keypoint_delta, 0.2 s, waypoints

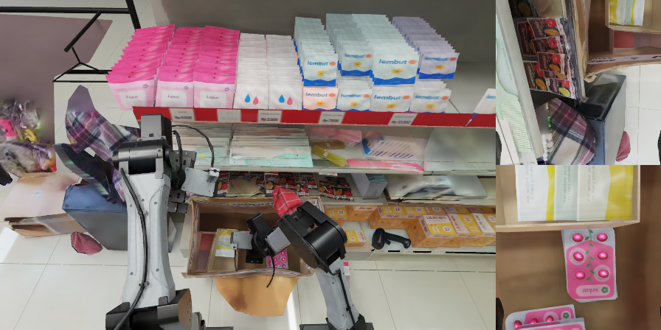R 27 961 390, -32 88 35, 5 -35 93, 98. L -149 533 367, 8 91 41, -11 42 -90, 98. Camera 1268, 2 77 63, 100 -2 0

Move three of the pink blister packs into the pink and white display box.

R541542516483494479469498490 L500499501501503495502499503
